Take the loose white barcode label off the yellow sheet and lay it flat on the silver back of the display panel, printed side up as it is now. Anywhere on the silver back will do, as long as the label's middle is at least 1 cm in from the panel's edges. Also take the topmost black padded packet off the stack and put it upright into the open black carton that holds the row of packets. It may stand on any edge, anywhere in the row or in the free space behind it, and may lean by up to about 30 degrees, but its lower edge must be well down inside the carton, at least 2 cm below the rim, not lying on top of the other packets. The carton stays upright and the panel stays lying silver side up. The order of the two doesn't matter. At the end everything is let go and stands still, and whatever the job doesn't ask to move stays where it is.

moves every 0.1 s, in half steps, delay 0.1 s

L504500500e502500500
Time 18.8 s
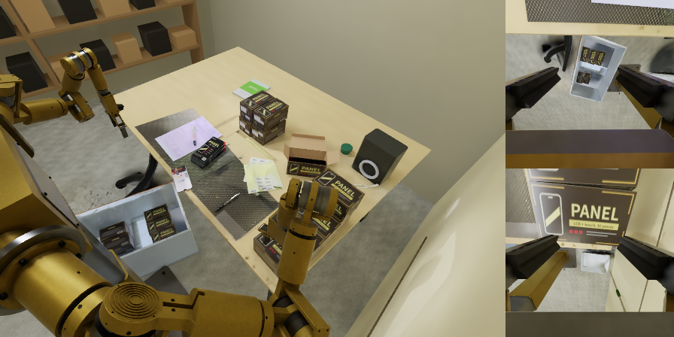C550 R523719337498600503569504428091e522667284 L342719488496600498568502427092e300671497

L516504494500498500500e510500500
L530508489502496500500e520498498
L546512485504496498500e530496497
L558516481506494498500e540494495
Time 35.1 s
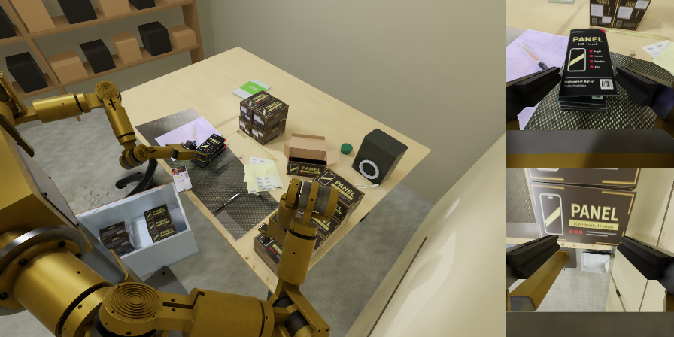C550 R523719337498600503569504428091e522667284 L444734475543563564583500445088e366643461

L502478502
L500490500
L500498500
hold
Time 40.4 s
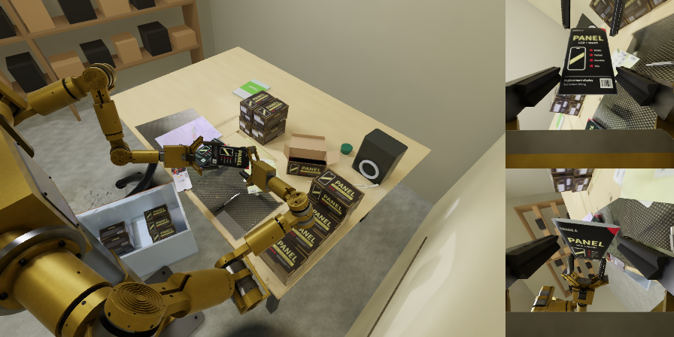C550 R489701432452538579495589454091e487687315 L471703439590529531493581442088e373619445

R500500504
R502500506
R502500504
hold
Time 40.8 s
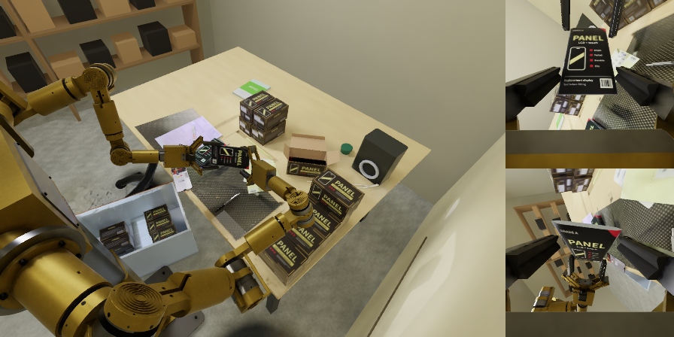C550 R489701433452538579495589454091e487686316 L471703439590529531493581442088e373619445

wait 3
R498496502
R498492506500498498500
R500494506498498500500
R502496504496500500500
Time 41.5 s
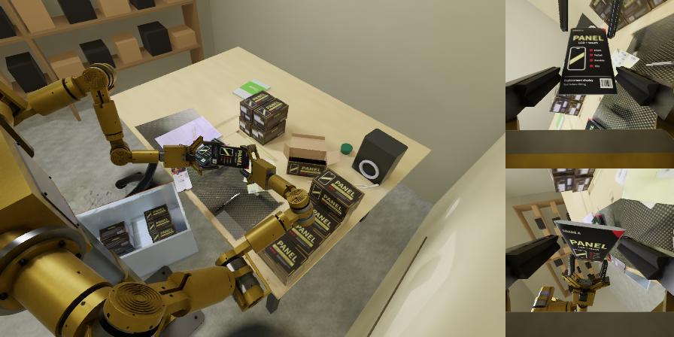C550 R489701434452539579496589454091e488685317 L471703439590529531494581442088e373619445

R500498504494502500500
R500498504494502502500
R502500502494500502500
R502500502492500502500
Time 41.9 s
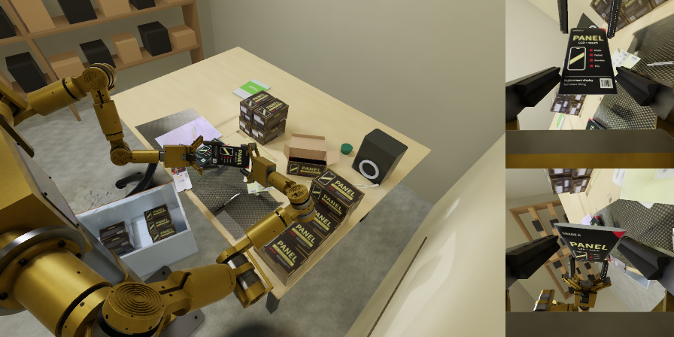C550 R489701435453542577495587450091e489683318 L471703439590529531494581442088e373619445

R502502502492500502500
R502502502494500502500
R500500502496502502500
R500502502494502500500
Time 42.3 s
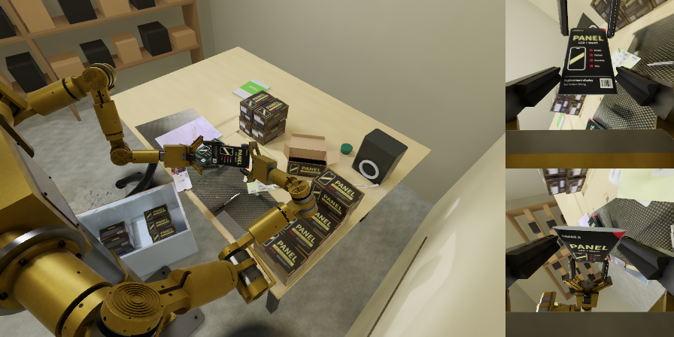C550 R490701435452545576493584446091e490681320 L471703439590529531494581442088e373619445

R500506500494500500500
R502502502496500502500
R500500500
hold
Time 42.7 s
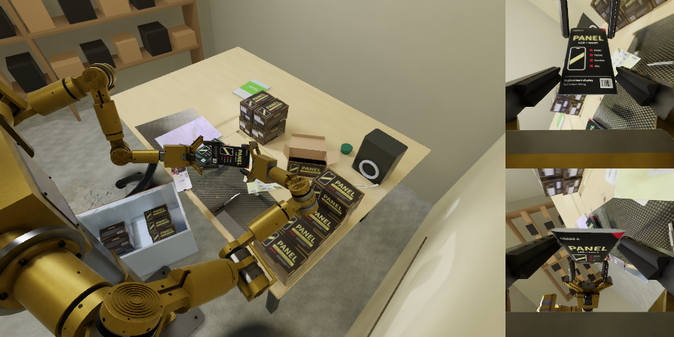C550 R490702435452547574492582443091e490679321 L471703439590529531494581442088e373619445

hold
hold
hold
R500500500500500500485
R500500500500500500485
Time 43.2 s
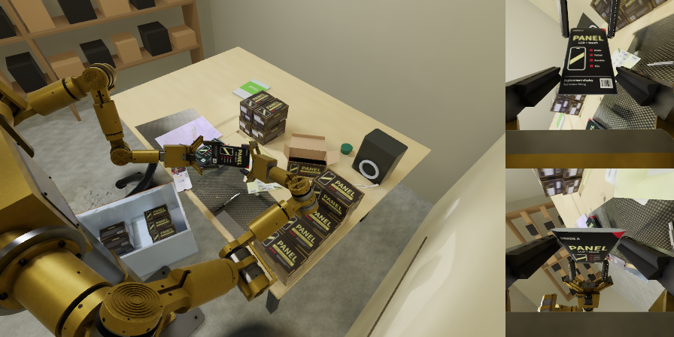C550 R490702435452547574492582443090e490679321 L471703439590529531494581442088e373619445

R500500500500500500489
R500500500500500500489
R500500500500500500489
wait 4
L500502500500500500514
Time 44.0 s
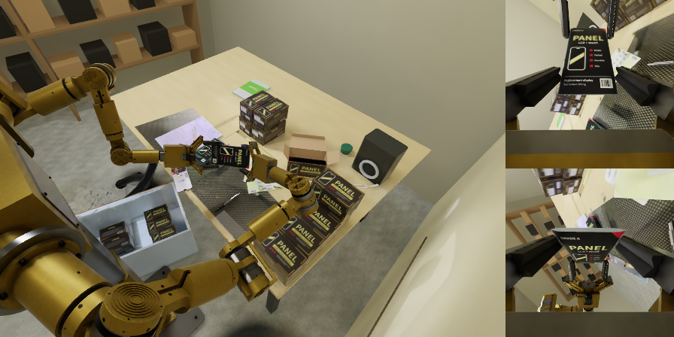C550 R490702435452547574492582443088e490679321 L471703439590529531494581442088e373619445

L500500500500500500505
hold
hold
hold
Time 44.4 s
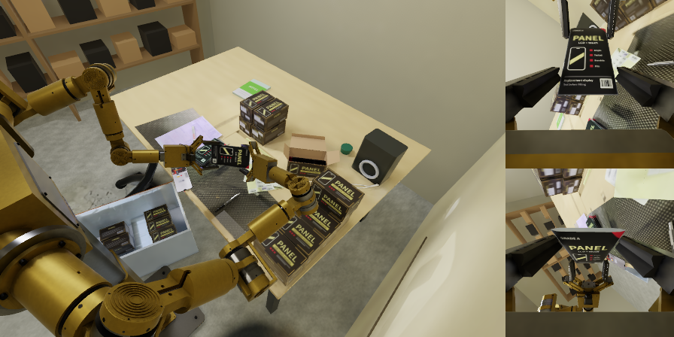C550 R490702435452547574492582443088e490679321 L471703439590529531494581442090e373619445

hold
L496498496
L494496494
L494496494e496512520
L496496496e495516526
L494502498
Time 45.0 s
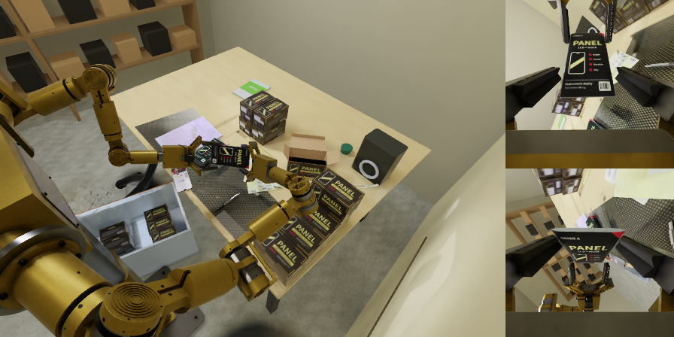C550 R489702435452547574492582443088e490679321 L470702437591529531493582443090e373620446

L494500496
L496498496
L496498496e494514520
L496498498e495518524
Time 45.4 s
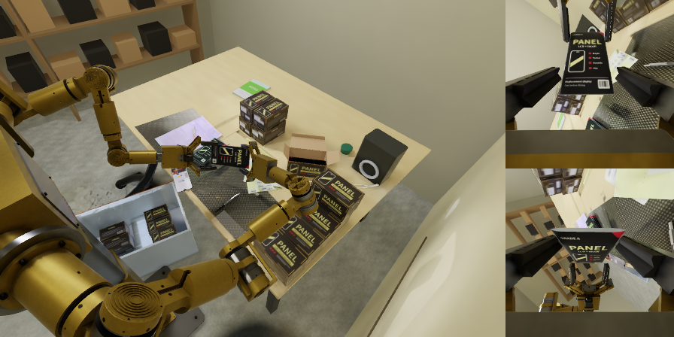C550 R489702435452547574492582443088e490679321 L469702437591529531493582443090e373621448

L494504500
L496500498
L498498498
L498498498e496512514
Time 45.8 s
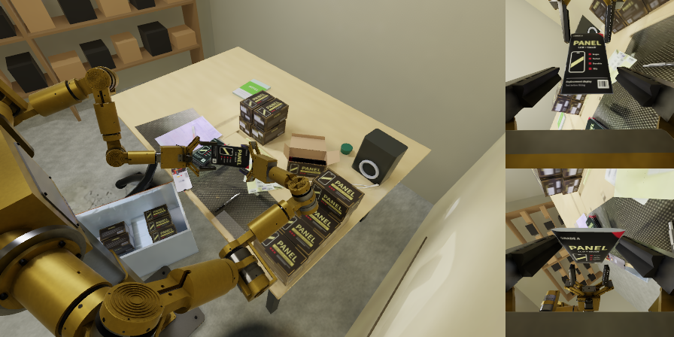C550 R489702435452547574492582443087e490679321 L468702436591529531493582443090e372623450

L498496498e494514518
L494502500
L496500498
L496498496
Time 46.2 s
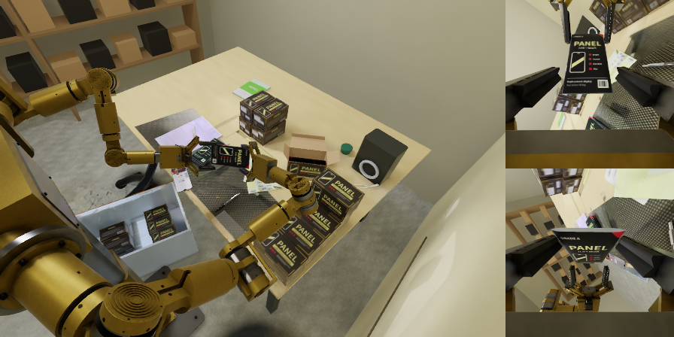C550 R489702435452547574492582443087e490679321 L468701436590529531493582443090e372625452

L498498498
Le496510512
Le496512512
L498504502
